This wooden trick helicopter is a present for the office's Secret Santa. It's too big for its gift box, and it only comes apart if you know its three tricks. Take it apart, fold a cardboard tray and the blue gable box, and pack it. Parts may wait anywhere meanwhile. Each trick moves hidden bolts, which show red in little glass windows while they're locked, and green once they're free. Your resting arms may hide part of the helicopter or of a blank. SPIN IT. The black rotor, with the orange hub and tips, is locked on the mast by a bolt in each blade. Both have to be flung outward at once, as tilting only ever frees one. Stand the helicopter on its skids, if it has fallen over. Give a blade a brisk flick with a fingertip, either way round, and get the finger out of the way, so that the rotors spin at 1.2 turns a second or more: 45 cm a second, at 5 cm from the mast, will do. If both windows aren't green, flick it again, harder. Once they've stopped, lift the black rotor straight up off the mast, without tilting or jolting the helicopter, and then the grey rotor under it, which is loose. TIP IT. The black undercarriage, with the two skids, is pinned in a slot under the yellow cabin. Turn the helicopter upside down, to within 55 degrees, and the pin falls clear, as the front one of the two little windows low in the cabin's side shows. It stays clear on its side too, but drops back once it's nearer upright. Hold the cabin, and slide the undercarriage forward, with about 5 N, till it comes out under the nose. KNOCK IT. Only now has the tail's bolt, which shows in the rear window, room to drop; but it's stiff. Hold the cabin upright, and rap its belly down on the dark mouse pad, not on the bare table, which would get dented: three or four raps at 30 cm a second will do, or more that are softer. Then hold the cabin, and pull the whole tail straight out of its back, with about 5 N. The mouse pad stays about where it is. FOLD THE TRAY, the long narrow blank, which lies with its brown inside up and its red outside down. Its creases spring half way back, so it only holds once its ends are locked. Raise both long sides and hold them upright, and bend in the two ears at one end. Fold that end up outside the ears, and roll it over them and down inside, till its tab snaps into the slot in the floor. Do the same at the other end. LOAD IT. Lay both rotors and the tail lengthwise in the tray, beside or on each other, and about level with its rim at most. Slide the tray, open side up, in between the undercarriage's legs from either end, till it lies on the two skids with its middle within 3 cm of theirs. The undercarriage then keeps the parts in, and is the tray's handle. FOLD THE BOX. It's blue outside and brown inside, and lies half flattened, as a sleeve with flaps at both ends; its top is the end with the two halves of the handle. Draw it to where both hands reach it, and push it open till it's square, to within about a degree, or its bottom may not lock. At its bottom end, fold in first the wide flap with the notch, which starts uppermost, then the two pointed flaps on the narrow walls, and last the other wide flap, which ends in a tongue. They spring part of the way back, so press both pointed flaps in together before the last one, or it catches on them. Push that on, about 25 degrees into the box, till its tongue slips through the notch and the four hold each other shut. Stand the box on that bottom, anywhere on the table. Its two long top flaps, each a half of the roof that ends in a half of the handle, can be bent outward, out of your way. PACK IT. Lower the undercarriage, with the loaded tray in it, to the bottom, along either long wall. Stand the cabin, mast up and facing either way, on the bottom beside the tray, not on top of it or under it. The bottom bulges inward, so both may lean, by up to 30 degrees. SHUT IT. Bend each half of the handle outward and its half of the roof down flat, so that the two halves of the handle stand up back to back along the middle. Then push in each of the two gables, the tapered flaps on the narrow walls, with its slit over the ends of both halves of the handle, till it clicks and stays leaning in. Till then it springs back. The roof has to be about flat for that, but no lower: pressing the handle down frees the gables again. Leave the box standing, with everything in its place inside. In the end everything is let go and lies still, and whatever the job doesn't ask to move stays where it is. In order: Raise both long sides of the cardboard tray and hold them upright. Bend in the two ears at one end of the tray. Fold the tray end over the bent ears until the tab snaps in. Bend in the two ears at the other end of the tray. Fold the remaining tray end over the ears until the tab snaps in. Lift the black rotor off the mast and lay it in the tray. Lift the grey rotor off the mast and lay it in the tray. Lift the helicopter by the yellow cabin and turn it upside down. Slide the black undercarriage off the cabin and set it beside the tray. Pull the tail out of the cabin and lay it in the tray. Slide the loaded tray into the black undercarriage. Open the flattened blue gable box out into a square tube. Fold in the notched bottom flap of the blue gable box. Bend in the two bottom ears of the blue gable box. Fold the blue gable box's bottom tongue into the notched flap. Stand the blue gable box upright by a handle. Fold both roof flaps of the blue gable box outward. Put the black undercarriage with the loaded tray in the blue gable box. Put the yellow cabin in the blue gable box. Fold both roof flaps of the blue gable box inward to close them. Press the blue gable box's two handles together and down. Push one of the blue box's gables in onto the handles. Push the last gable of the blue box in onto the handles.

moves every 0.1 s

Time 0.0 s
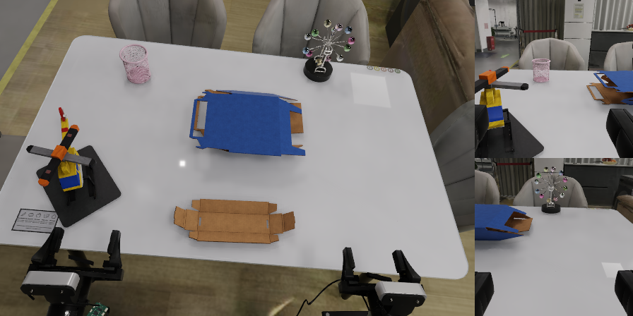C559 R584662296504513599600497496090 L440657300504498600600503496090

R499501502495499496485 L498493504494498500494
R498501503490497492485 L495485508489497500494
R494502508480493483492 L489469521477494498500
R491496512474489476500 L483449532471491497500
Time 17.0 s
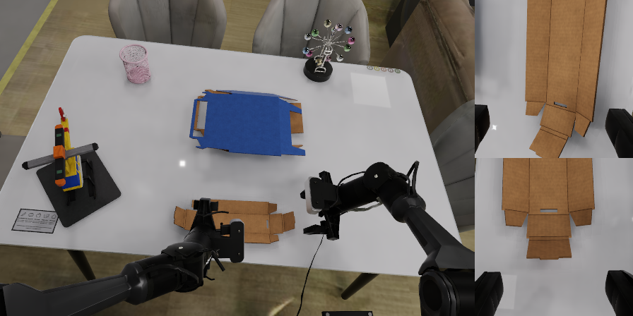C559 R555684324454589502502499600075 L498679311518581556499557418089

R486522496 L501518507
R482529495500501501500 L501527509500501499500
R482530497 L500531508
R484528498 L499530506
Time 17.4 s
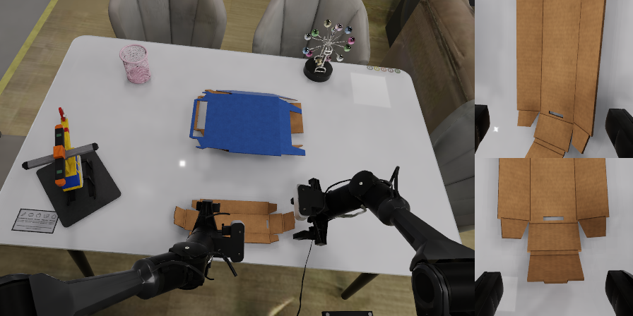C559 R550693323453588502503499600075 L499686313518581556498557418089

R490518500 L499526503
R495509500 L499524502
R498503499 L498516501
R499502498 L496508500
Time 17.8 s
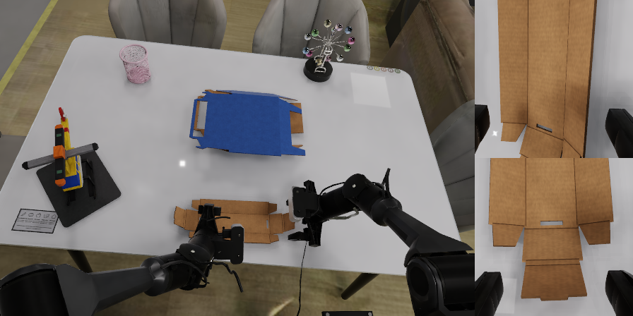C559 R549695323453588502503499600075 L500693313520581556497557418089

R499502498 L495503500
R499502498 L494501501
R499502498 L494501500
R499502498 L494501500
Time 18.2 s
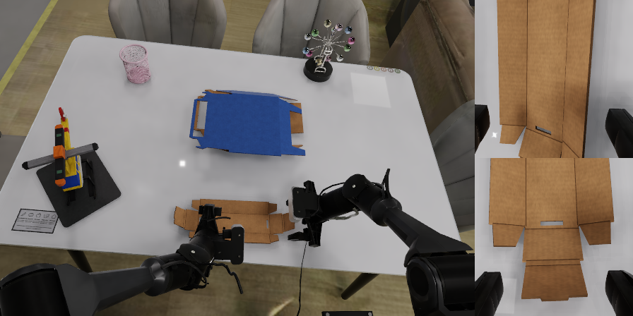C559 R548696323453588502503499600075 L501693313521581555497557418089

R499502498 L494501500
L494501500
L494502500
L494501501
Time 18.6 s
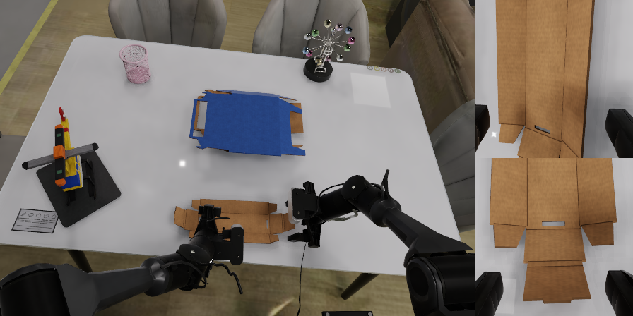C559 R548696323453588503503499600075 L500693313521581555497557418089

L495501501
L496500501
L497500500
L497500500
L497500500
L497500500
L497500500
L497499501
L497499501
L498499501
L498499500
L498499500
L498499501
L498499501
L498499501
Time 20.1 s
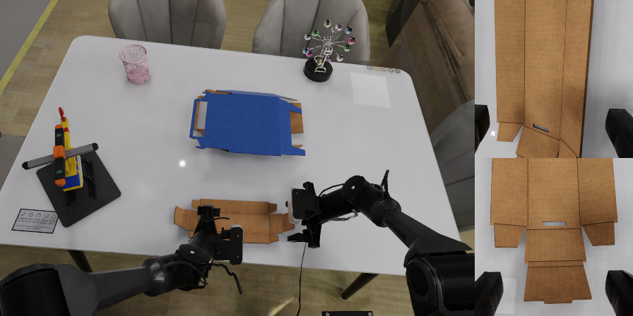C559 R548696323453588502503499600075 L500694313520581555498557418089

R500500500500500500460 L498499500
R500500500500500500460 L498499500
R500500500500500500460 L498499501
R500500500500500500460 L498499501
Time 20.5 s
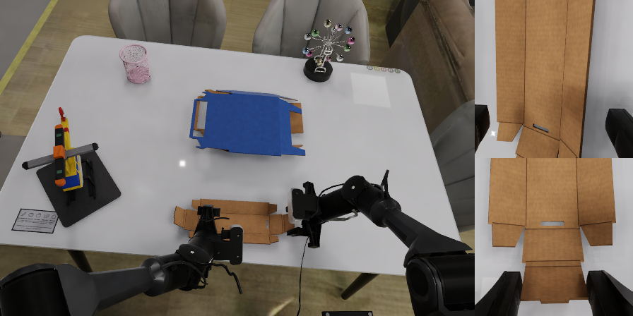C559 R548696323453588502503499600046 L500694313520581555498557418089

R500500500500500500460 L498499501
R500500500500500500460 L498499500
L498499500
L498499500
L498499501
L498499501
L498499501
L498499500
L498499506
L498499513
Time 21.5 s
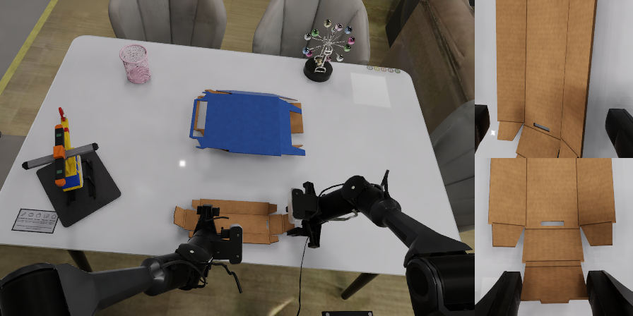C559 R548696323453588502503499600046 L499694314520581555498557418089

L499499517
L502498519
L503497519
L504496520498501499500
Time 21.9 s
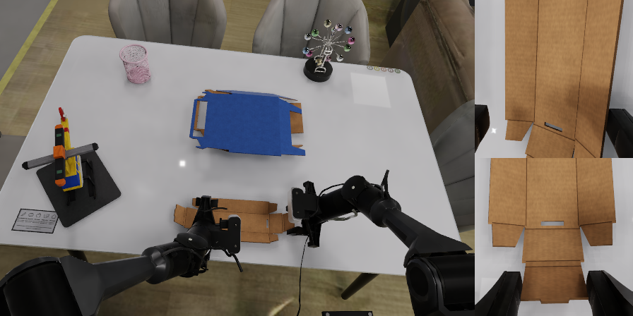C559 R548696323453588503504498600046 L498694319519581555498557418089

L504494521495501499500
R500500497 L504492522493501499500
R500500495499497500490 L504491523491501498500
R500500495499497500490 L504491524490501498500
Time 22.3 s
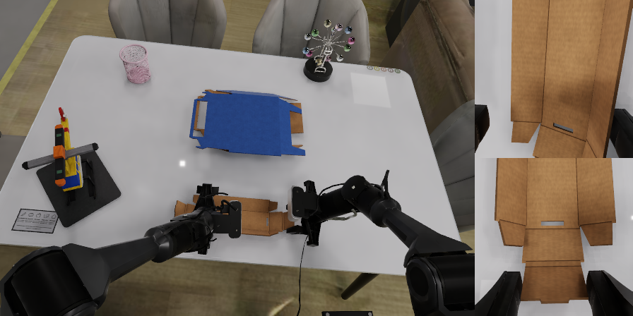C559 R548696324453588505506498600046 L498694325517586549497550413089

R500500495499497500490 L504492518493501498500
R500500495499496500490 L505493511497501497500
R500500495499496499490 L506492508501501496500
R500500495499496499490 L506492508503500496500
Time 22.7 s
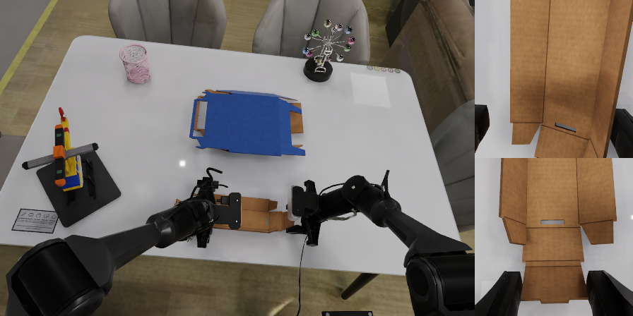C559 R548696324453588505508498600046 L497694327515590541496542409089

R500500495499496499490 L507491508503500496500
R500500495499496499490 L507491508503500496500
R500500495499496499490 L507491508503500496500
R500500495499496500490 L507491508503500496500
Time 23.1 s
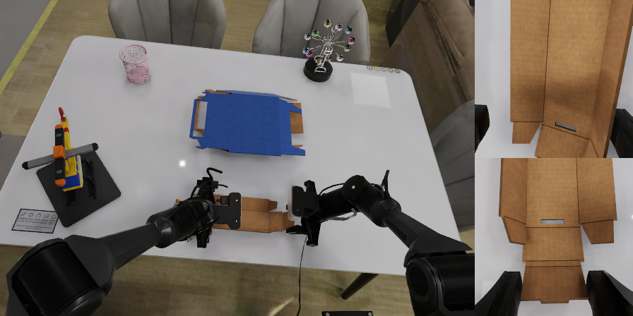C559 R548696324453588505508499600046 L497694327515590541496542409089

R500500496500496500490 L507491508503501496500
R500500496500496500490 L508491508503501495500
R500500496500496500490 L508491508504501495500
R500500496500497500490 L508491509504500495500
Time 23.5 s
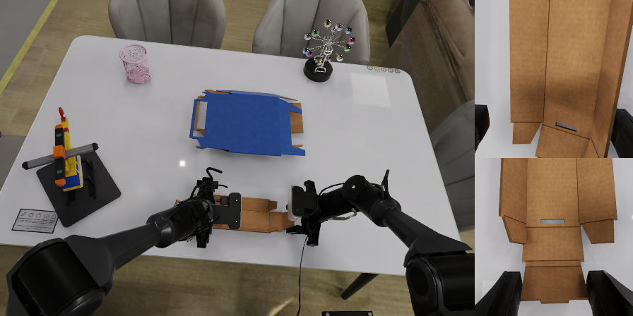C559 R548696324453588505507499600046 L497694327515590541496542409089

R500500496500497500490 L508491509503500495500
R500500496500497500490 L508491509503500495500
R500500496500497500490 L508491509504501495500
R500500496500497500490 L508490509504501495500
R500500496500497500490 L508490509504501495500
R500501496500497500490 L508490508504501495500
R500501496499497500490 L508490509504501495500
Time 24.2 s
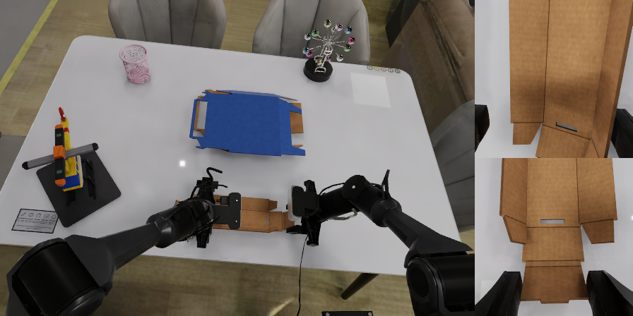C559 R548696324453588505507498600046 L497694327515590541496542409089

R500501497 L508490509504501495500
R500501497 L508490508504501495500
R500501497 L508490509504501495500
R500501496 L508490509504501495500
R500502496 L508490509504501495500
R500502496 L508490509504501495500
R500502496 L505499510492501492500
R500502497 L507502511485503487500
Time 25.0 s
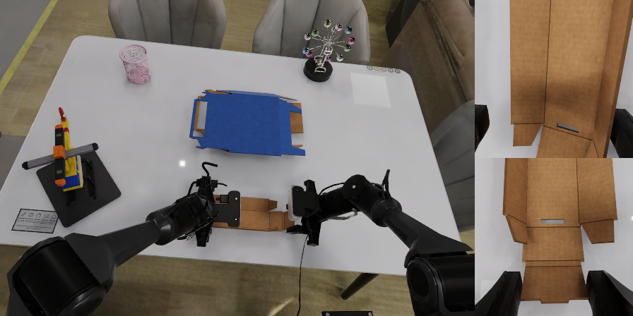C559 R548695324453588505506498600046 L497695328517592536497537407089

R500502496 L507512512469505480500
R499502496 L508516509468505480500
R499502497 L509518506470504480500
R499502497 L509510494483502486500
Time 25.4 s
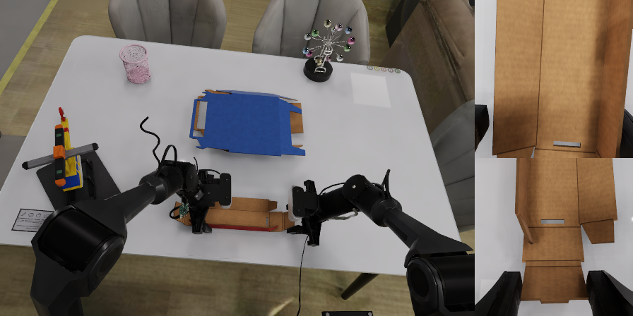C559 R548695324453588504505498600046 L497701329532595501496502400090

R499502497 L509502483493500491500
R499502498 L508494480499499495500
L508492479500498496500
R500502501 L508489479499498496500
